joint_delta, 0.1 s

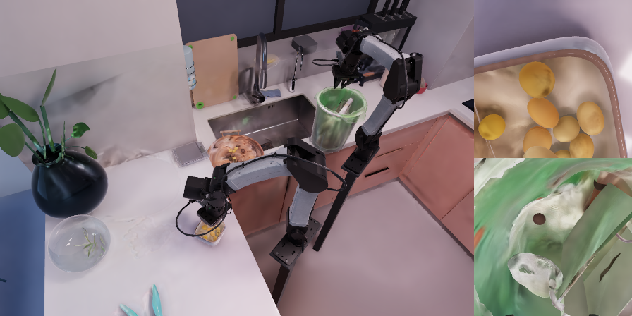R joints -30 81 78 -76 0 18, 236 -387 196, 17 -10 -98, -74 -67 -6, 29. L joints 34 89 56 -47 -1 33, 245 417 69, 14 11 -98, 2 -99 -11, 15. Camera -139 727 969, 43 -49 -76, -75 -66 0

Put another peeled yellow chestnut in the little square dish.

R500500500500500500499 L522486499499502525495
